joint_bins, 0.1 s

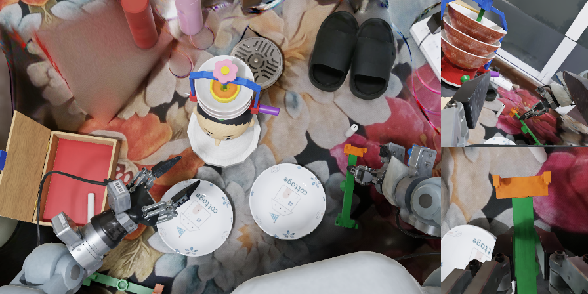R joints -97 41 18 105 88 -20 21, 277 -289 102, 43 23 -88, -33 -86 -38, 19. L joints 68 -22 18 -104 -74 -25 43, 311 80 384, 39 -92 5, -81 -32 49, 72. Camera 118 64 1436, 21 -5 -98, -24 -97 0

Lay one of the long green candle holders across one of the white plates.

123 131 130 124 130 133 97 0 128 119 133 140 118 145 140 134
